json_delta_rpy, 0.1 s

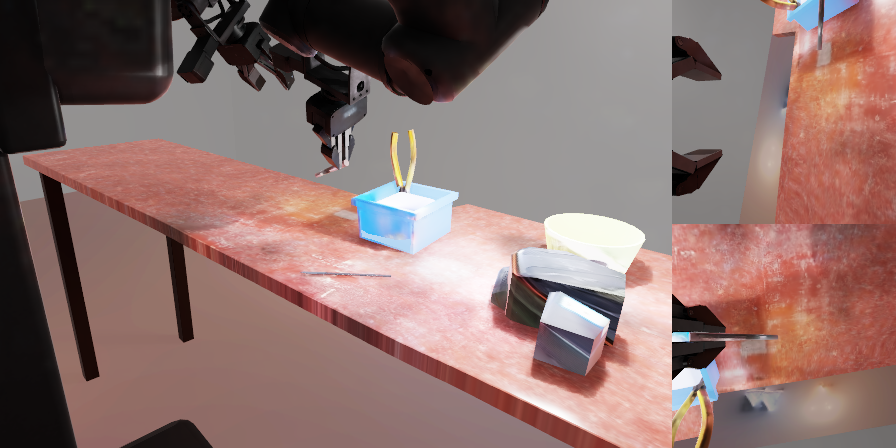R 318 -20 132, 32 34 -89, 94 1 34, 9. L 335 187 232, 67 5 -74, -18 98 -11, 71. Camera -224 -650 337, 60 71 -37, 76 -65 0

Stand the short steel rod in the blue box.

{"right": {"position": {"x": 5.8, "y": -5.8, "z": 6.6}, "rotation": {"roll": -2.9, "pitch": -0.8, "yaw": 2.9}, "grip": 0.00}}
